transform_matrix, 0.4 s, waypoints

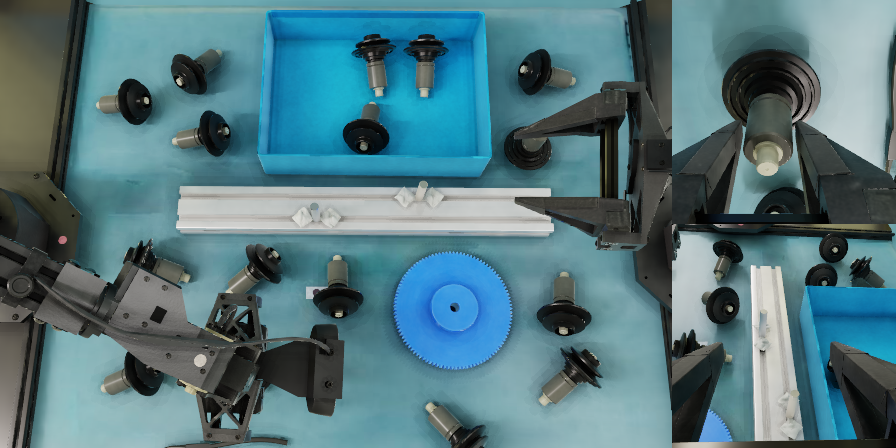R 28 -170 252, 9 97 -23, 99 -7 10, 61. L -156 130 66, 0 1 -100, -100 4 0, 26. Camera -184 3 801, 27 3 -96, 1 -100 -2
right matrix: -0.076 0.993 0.092 0.028 0.240 -0.071 0.968 -0.170 0.968 0.095 -0.233 0.252; gripper: 0.061
left matrix: -0.037 -0.999 0.005 -0.156 -0.999 0.037 0.008 0.130 -0.008 -0.004 -1.000 0.066; gripper: 0.026

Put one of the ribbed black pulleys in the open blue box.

right matrix: -0.094 0.974 0.205 0.075 0.592 -0.110 0.798 -0.166 0.800 0.196 -0.566 0.213
left matrix: -0.036 -0.999 0.007 -0.139 -0.999 0.036 0.001 0.127 -0.002 -0.007 -1.000 0.110; gripper: 0.000
